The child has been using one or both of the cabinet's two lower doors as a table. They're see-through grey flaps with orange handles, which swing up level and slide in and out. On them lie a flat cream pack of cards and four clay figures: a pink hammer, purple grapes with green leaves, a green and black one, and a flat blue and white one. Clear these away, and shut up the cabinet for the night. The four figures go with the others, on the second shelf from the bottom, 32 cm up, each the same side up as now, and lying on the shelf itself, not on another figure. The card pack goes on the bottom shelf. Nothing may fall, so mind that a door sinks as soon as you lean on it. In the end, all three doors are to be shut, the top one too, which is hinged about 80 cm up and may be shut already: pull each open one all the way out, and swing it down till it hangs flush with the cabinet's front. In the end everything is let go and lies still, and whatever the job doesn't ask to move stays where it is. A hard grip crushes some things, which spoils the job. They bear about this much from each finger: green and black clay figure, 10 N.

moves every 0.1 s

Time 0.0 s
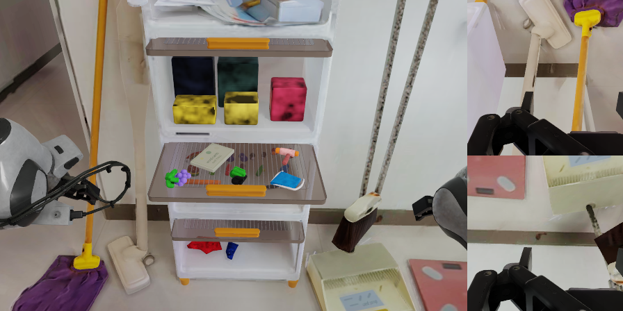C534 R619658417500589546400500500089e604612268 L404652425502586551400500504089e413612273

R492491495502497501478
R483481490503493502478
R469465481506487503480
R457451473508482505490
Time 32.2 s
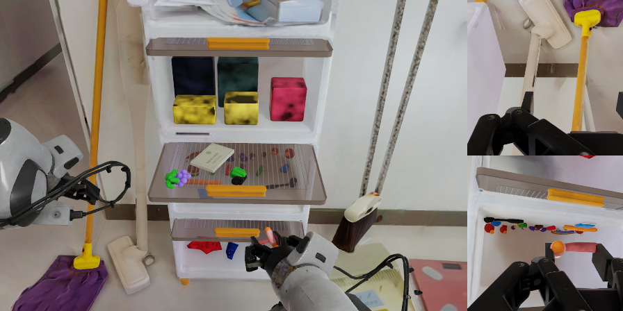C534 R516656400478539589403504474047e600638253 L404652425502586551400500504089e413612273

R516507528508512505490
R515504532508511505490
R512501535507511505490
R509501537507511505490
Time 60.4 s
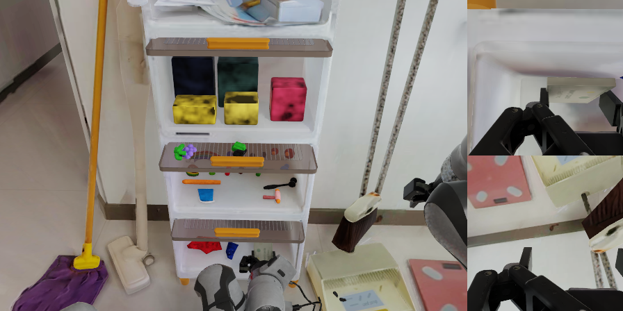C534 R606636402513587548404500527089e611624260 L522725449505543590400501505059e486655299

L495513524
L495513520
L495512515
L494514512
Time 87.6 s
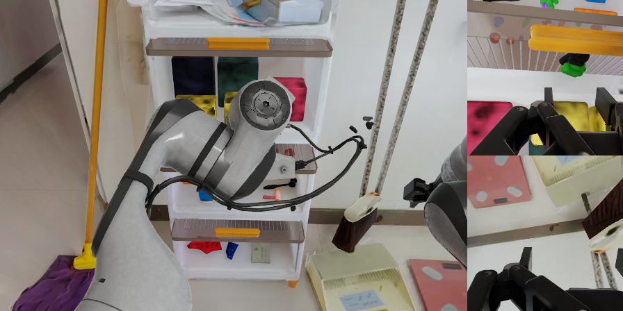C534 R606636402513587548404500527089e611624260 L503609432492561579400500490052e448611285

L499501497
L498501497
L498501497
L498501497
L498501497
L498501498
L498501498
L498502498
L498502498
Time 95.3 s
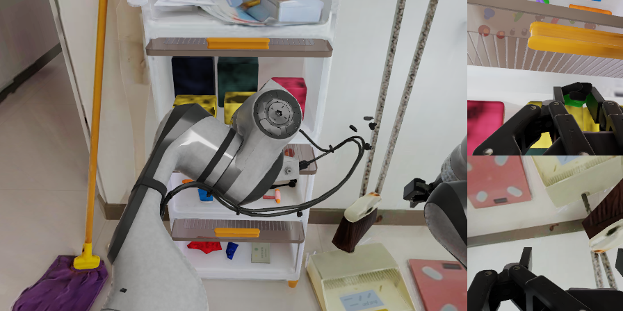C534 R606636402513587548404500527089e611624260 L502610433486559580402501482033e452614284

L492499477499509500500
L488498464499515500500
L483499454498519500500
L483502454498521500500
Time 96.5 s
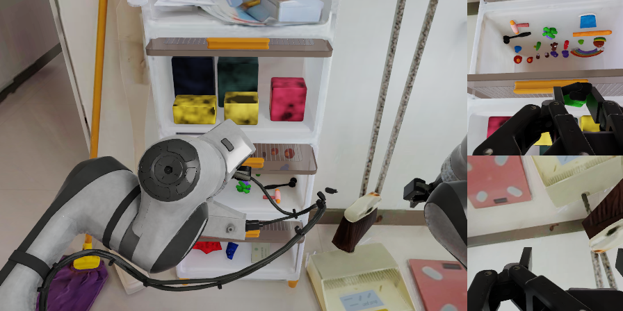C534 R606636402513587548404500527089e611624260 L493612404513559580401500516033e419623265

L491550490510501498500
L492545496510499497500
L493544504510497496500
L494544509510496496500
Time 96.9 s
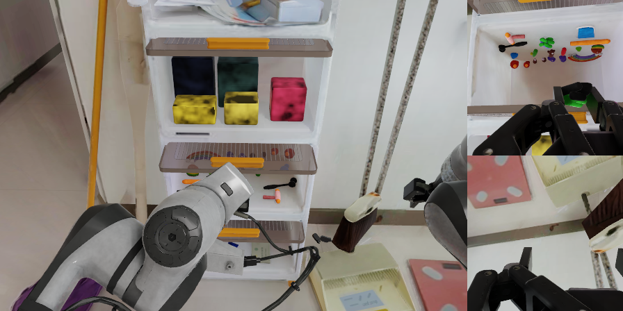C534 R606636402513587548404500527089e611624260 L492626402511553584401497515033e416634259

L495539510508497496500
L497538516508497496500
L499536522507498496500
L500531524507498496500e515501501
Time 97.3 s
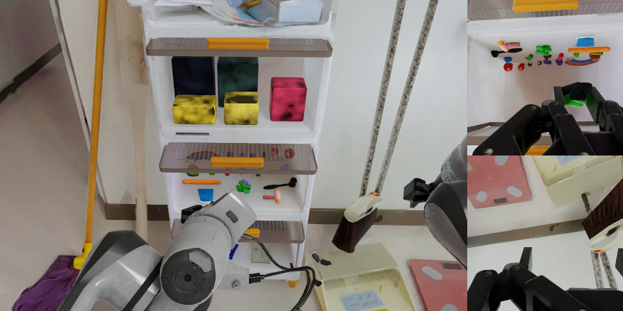C534 R606636402513587548404500527089e611624260 L492639406507546589401497510033e419640257

L501530531506498496500
L504530536504498496500
L507533540503499496500
L506527533501500497500
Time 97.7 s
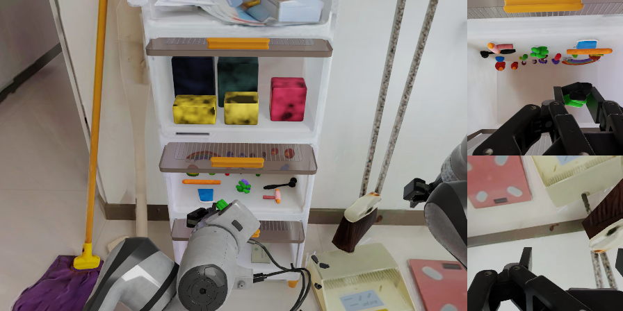C534 R606636402513587548404500527089e611624260 L493646413504540592400497506033e426639258

L507527534501500497500
L509528534501500496500
L511531537502500496500
L509525531501500496500
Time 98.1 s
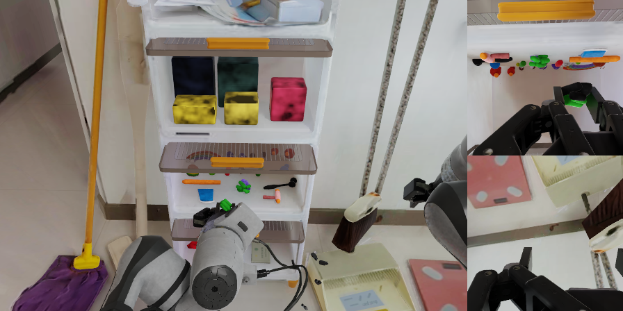C534 R606636402513587548404500527089e611624260 L495655424502537593400496504033e439634264

L508522534501500496500
L509520537501500496500
L509518536501500496500
L507516541500500496500
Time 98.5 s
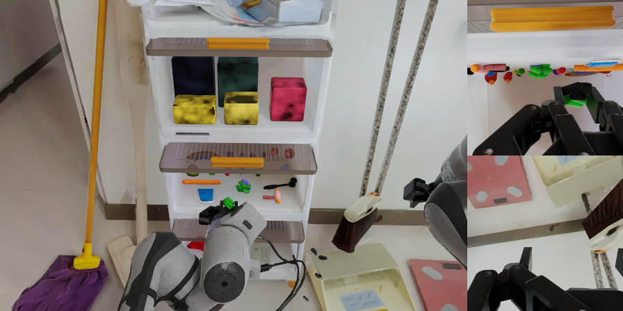C534 R606636402513587548404500527089e611624260 L496661433500535594400496502033e451631271

L506512542500501496500
L505508537499501495500
L504507533499502495500
L504506527499502496500
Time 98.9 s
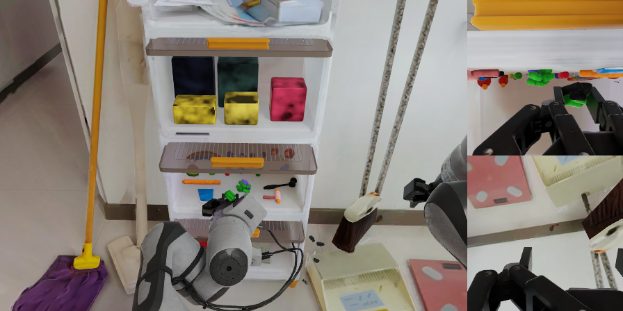C534 R606636402513587548404500527089e611624260 L497664444500535594400497501033e462627281

L504505522499502497500
L504504519499502498500
L503501515500503498500
L502502511500503498500
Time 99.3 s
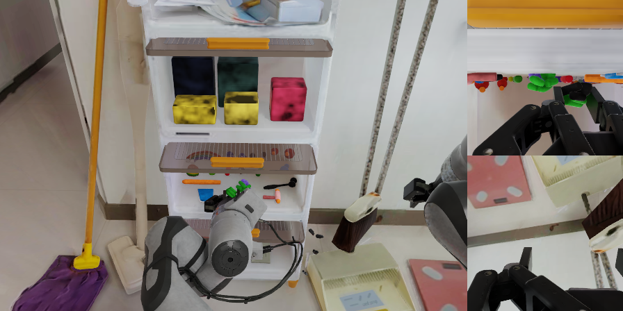C534 R606636402513587548404500527089e611624260 L498665449500535594400499500033e465625286

L501504509500503499500
L501506508
L501507508
L501506508
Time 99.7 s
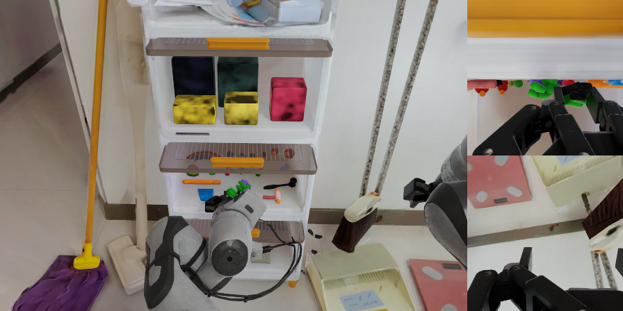C534 R606636402513587548404500527089e611624260 L498667451500536593400499501033e467624288

L500503506
L500500504
L500499503
L500499502
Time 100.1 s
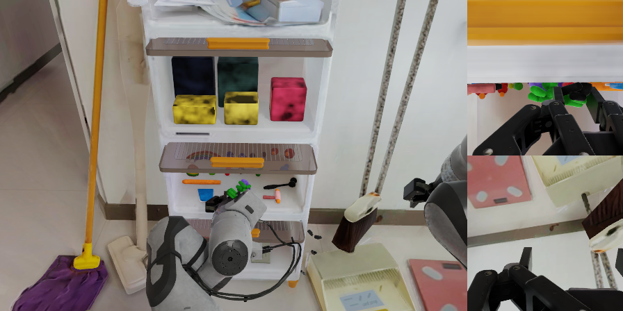C534 R606636402513587548404500527089e611624260 L498668452501535593400498501033e468624290

L500499502
L499499502
L498500501500501499518
L498500500500501500518
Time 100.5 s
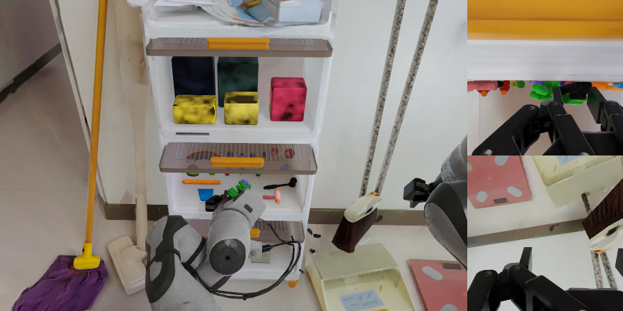C534 R606636402513587548404500527089e611624260 L499668452503535594400500503039e468623291

L498500499500500500516
L497500499500500501507
L497500499
L498500499
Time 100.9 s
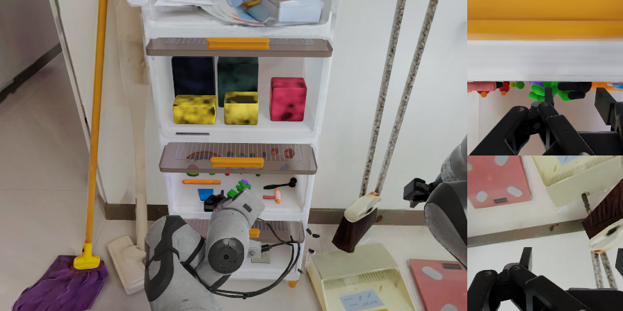C534 R606636402513587548404500527089e611624260 L498668452503536593400500503051e468622292

hold
hold
hold
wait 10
L499493492
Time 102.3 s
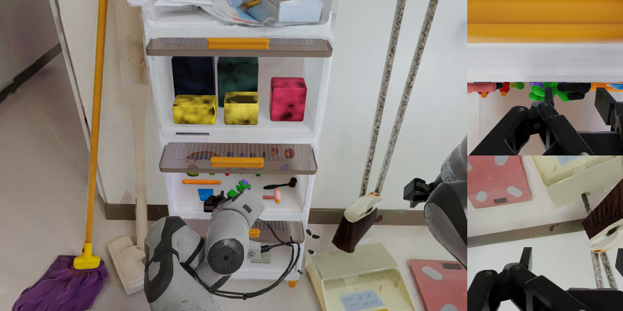C534 R606636402513587548404500527089e611624260 L498668452503536593400499503051e467622291

L499488484
L499484474
L498483468
L497485463499498499510
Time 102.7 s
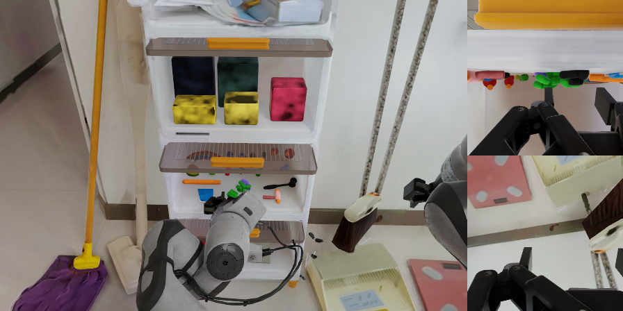C534 R606636402513587548404500527089e611624260 L499665447504535594400500504051e463623286

L496488461499496498510
L495493469499494495508
L496497479500491492500
L496500487500488487500
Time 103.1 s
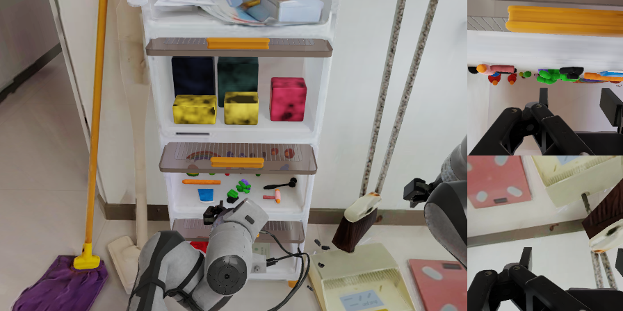C534 R606636402513587548404500527089e611624260 L500663436503537593400504502061e455629275

L497502492500485483500
L501505492500483480500
L505506491500482479500
L508506490500482478500
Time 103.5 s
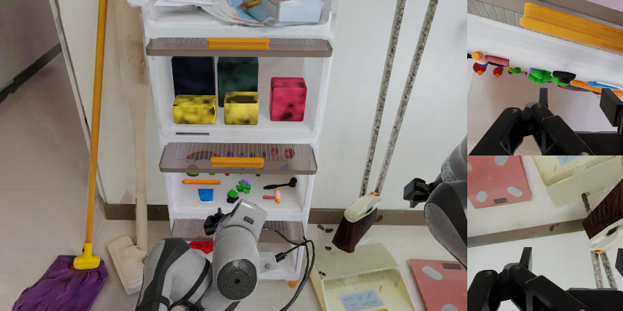C534 R606636402513587548404500527089e611624260 L499665433496538592404524486061e455638270

L508506490500482478500
L507506490500482478500
L507506490500482478500
L507507490500482478500
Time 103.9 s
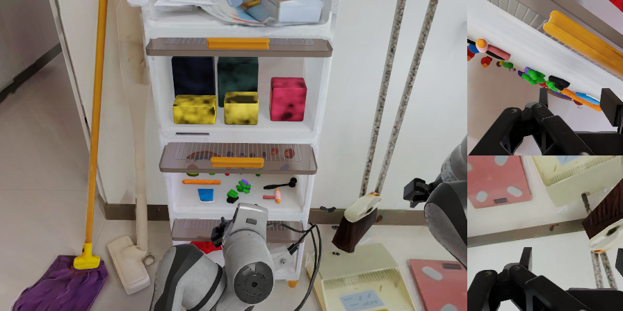C534 R606636402513587548404500527089e611624260 L500667430490541591415544471061e456646268

L507507490500482478500
L507507490500481478500
L507507490500481478500
L507506490500481478500e505510501
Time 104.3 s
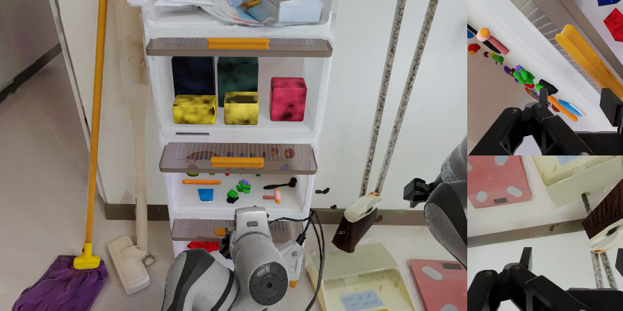C534 R606636402513587548404500527089e611624260 L502669427486545588430558459061e457652266

L507506491500481478500e504504502
L507506491499481478500
L506505491499481478500
L505504491499481479500
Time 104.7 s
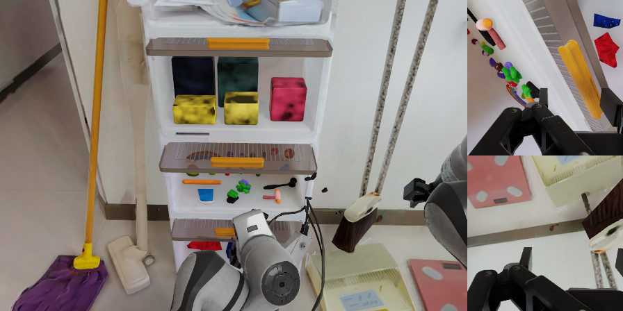C534 R606636402513587548404500527089e611624260 L504672424483550585452571449061e457654266

L505503492499481479500e504494504
L505503492500481479500e503492504
L505503492499482479500
L504504495499484482500
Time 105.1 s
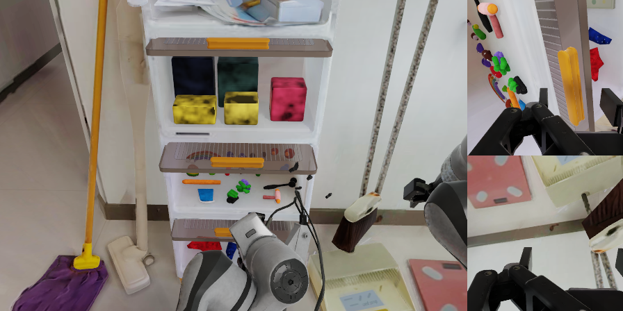C534 R606636402513587548404500527089e611624260 L505674420481555581479579442061e457654266

L503504497498486485500
L503509505498489488500e509483510
L503511511498491491500e512481513
L503514516498493493500
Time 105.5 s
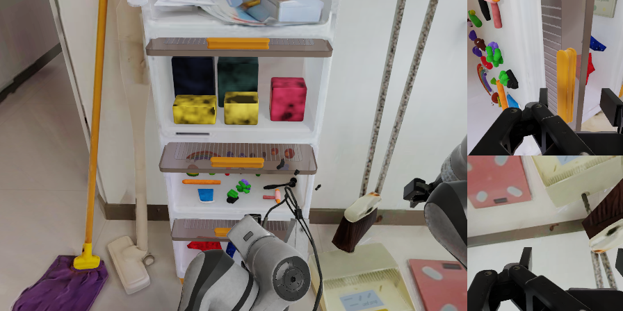C534 R606636402513587548404500527089e611624260 L505676420480557580493580441061e458653267

L505513516498495495500
L506511516498497497500
L507509514498498497500
L507508513499498497500
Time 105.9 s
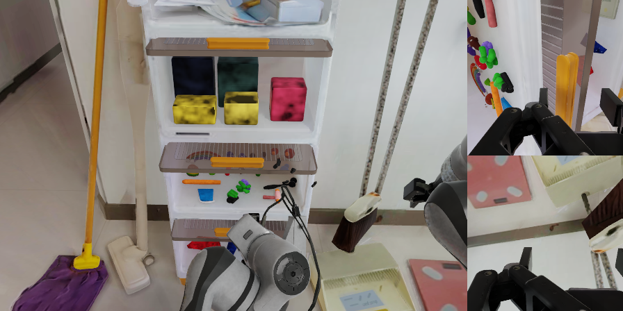C534 R606636402513587548404500527089e611624260 L505679423479558579496580440061e460652269

L507508513499498497500
L506508513e510481513
L506508513e510481513
L506507511
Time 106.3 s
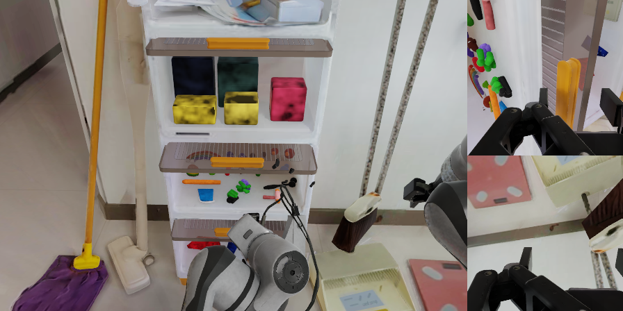C534 R606636402513587548404500527089e611624260 L505681425479558579497580440061e462651270

L506505509
L506503507
L506502506
L505502506
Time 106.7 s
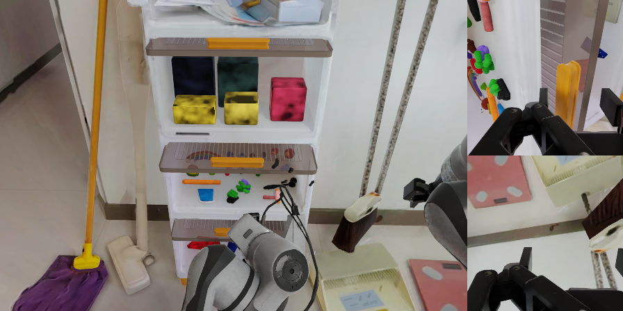C534 R606636402513587548404500527089e611624260 L505682426479558579497580440061e462650271

L505501506
L504501505
L502500504
L501500502
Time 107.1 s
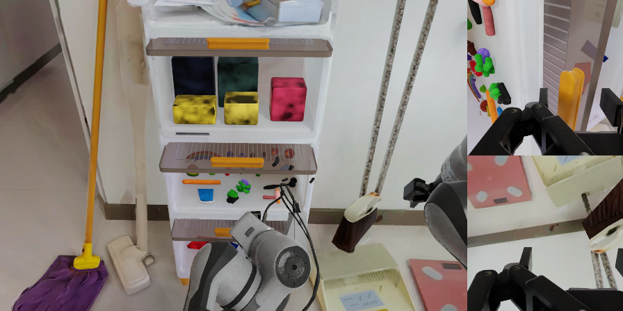C534 R606636402513587548404500527089e611624260 L507682427479559578499580440061e464648272

hold
hold
hold
L498499499
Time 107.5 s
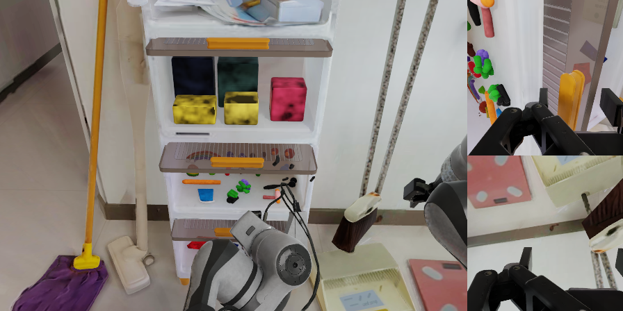C534 R606636402513587548404500527089e611624260 L507682428479560577499579439061e464646273

L498499499
L499499499
L499499499
L498499499
L498499499
L499499499501500501460
L498499499501500501460
L498499499501500501460
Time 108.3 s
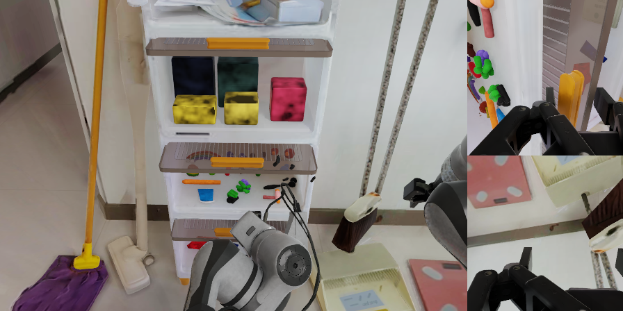C534 R606636402513587548404500527089e611624260 L507682428479560578499579439044e464646273

L498499499500500501460
L498499500500500501461
L498499500500500501466
L498499500500500501466
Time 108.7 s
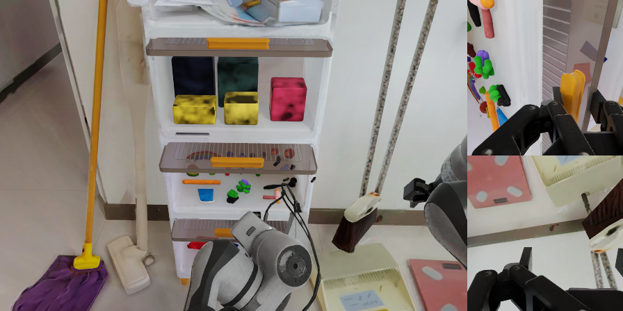C534 R606636402513587548404500527089e611624260 L507682428479559578499579439034e464646273

L498499500500500501466
L498499500
L498499500
L498499500
L498499500
L498499488
L497500476
L497500462
L497500451
L497500451
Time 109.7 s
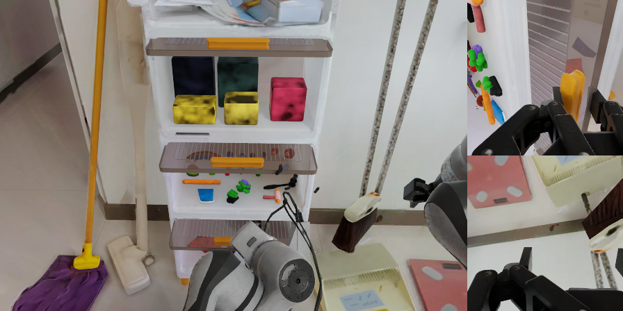C534 R606636402513587548404500527089e611624260 L507682420479559578498579439034e459649268

L497500450
L498500451e457502477
L498500456e460497481
L498500456
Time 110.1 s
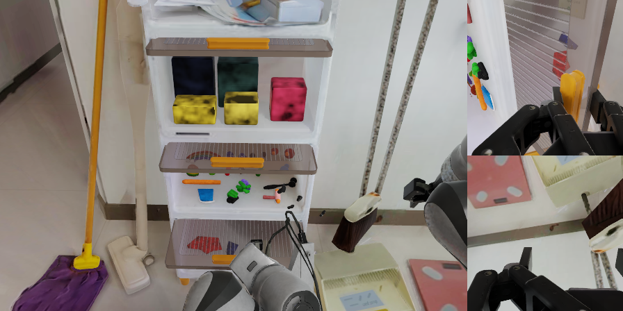C534 R606636402513587548404500527089e611624260 L506682404479558578498580440034e445653260

L498499455
L498499461
L498499467e470494491
L498499474e476491494
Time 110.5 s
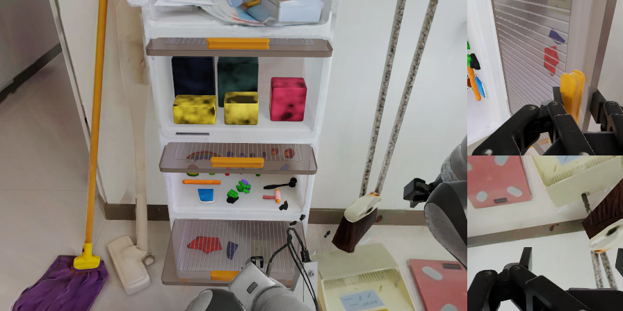C534 R606636402513587548404500527089e611624260 L506682394479558578497580440034e436653257

L498499479
L498499487
L498499493
L499510497497499499516
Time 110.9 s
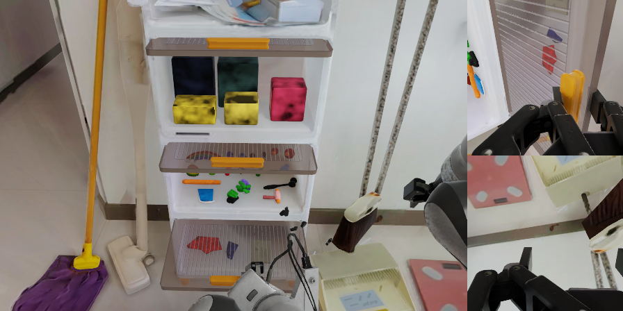C534 R606636402513587548404500527089e611624260 L506682390479558579497580440034e433653256

L499520500496499499516
L499535502494499499516
L500549503491500499510
L506547502491500498500
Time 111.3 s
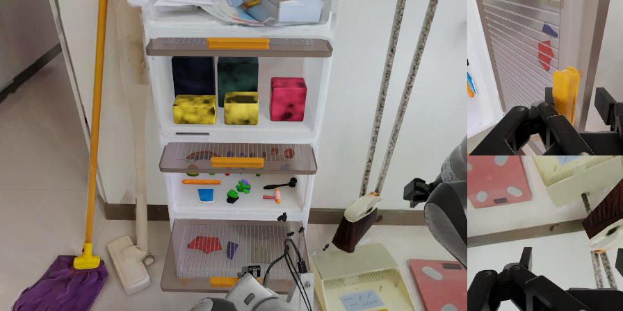C534 R606636402513587548404500527089e611624260 L503688391476558578495579439050e433653256

L509551503489500496500
L511554504488500495500
L512556504488500495500
L512559506488500495500e526481513
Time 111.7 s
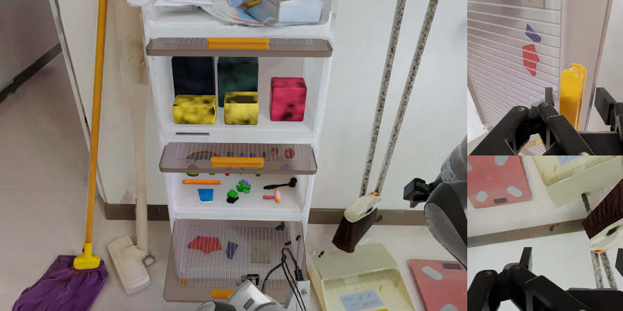C534 R606636402513587548404500527089e611624260 L503698393475561575495577436050e436652257

L512560508489500495500e529484514
L512555507490500495500
L512553511491501495500
L514553513492502495500
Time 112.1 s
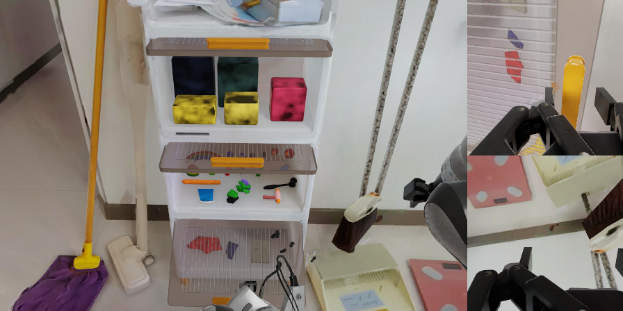C534 R606636402513587548404500527089e611624260 L502711397475564572496574433050e443652259

L515548512492502495500
L515547516493501496500
L516546520493501496500
L516542519493501495500
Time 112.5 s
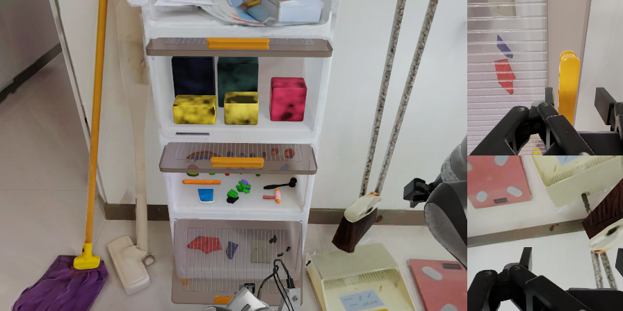C534 R606636402513587548404500527089e611624260 L502723405475564572495574433050e452654263

L516540525493501495500
L517539529493501495500
L517533523493501494500
L517531527493501494500
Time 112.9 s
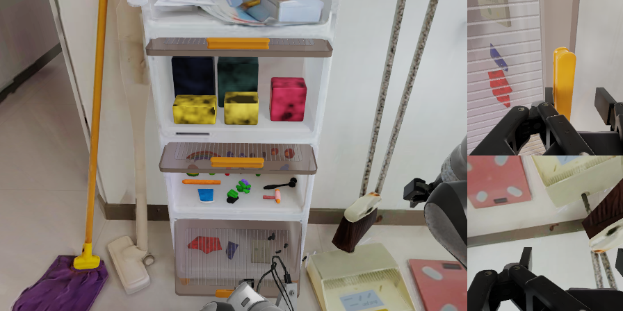C534 R606636402513587548404500527089e611624260 L502730413474565572495573432050e462656269

L518529530494501494500
L518527532494501494500e539495538
L518524533494501494500
L518519524495501494500
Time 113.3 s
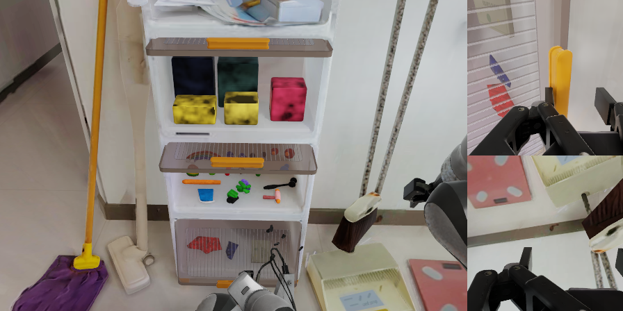C534 R606636402513587548404500527089e611624260 L502735424474566571495572431050e472657278

L518517521495501494500
L518515516496501494500
L518514511496501494500
L518514510496501494500
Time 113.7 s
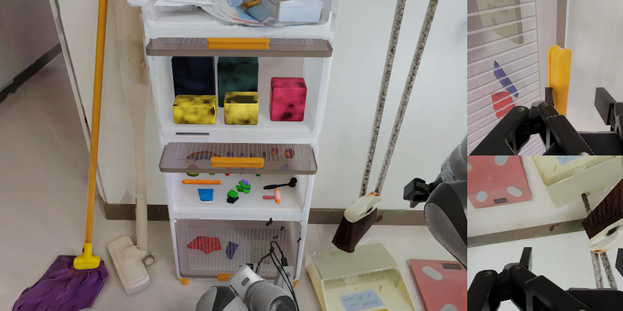C534 R606636402513587548404500527089e611624260 L502736430474566570495572431050e476657283

L518514510496501494500
L518514510496502494500
L518513508496502494500
L518513504496501494500
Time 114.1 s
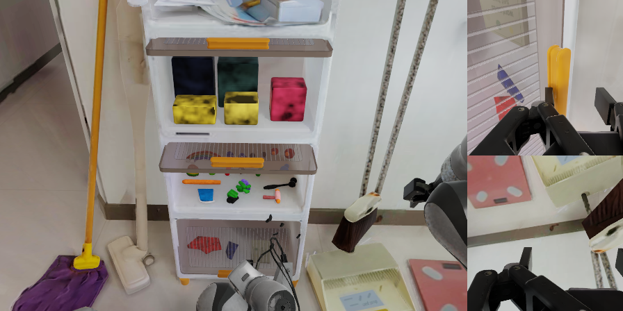C534 R606636402513587548404500527089e611624260 L502737434474566570495572430050e479657286

L518513501496501494500
L518513498496501494500
L518513497496501494500
L518507497496501494500
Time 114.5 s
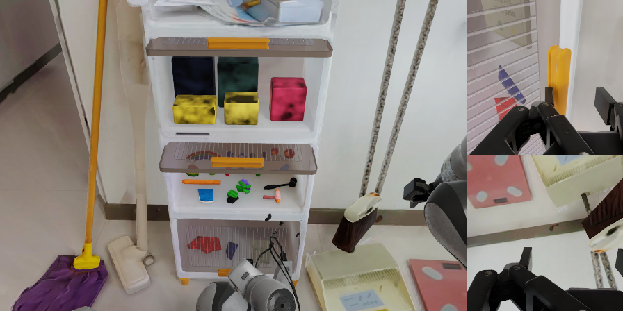C534 R606636402513587548404500527089e611624260 L502737434475567570495572430050e479657287

L517502497496501495500
L517502496496501495500
L517502496496501495500
L516502496496501495500
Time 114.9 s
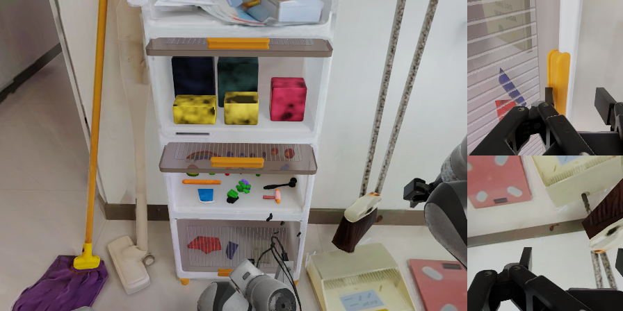C534 R606636402513587548404500527089e611624260 L504737434475567570495572430050e479657287

L513502497497501495500
L511502497497500495500
L510502497497500496500
L508502497497500497500
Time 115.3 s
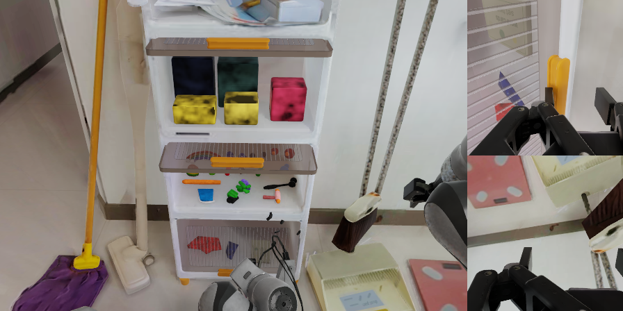C534 R606636402513587548404500527089e611624260 L505737434477568569497571429050e480656287

L506502497497501498500
L504502498
L503502498
L503502498
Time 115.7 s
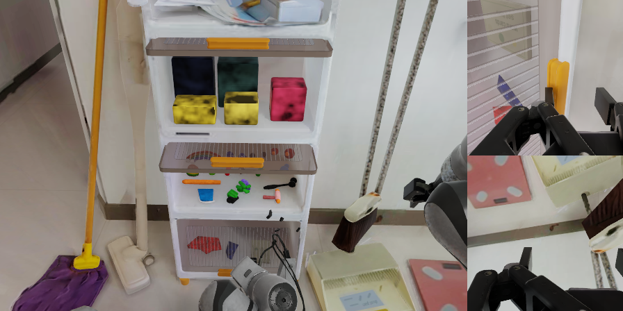C534 R606636402513587548404500527089e611624260 L506737434478570568498569428050e480654288

L502502498
L501502498
L500502499
L500502499
L500502499
L500502499
L500502499
L499502499
L499502499
L499502499
L499496490
L499489481
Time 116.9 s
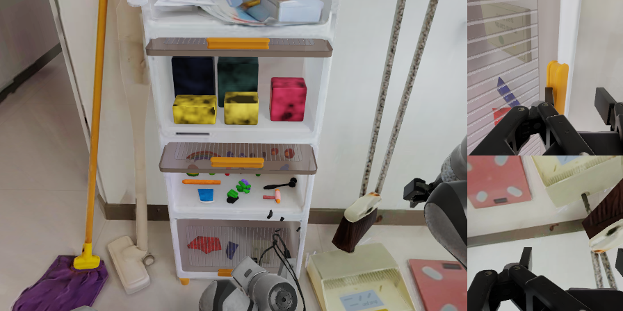C534 R606636402513587548404500527089e611624260 L507737434479570568498569428050e480654288

L499480468
L496472457
L490458459501499500510
L483446467503499499510
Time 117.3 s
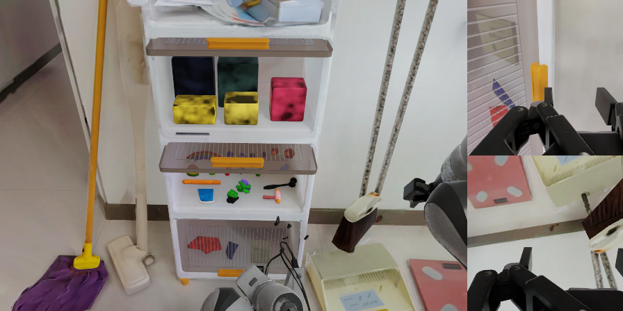C534 R606636402513587548404500527089e611624260 L511732422483571568495568427056e472651280

L477430476504500499508
L474420482504501498500
L473414483503503498500
L473413482501504499500
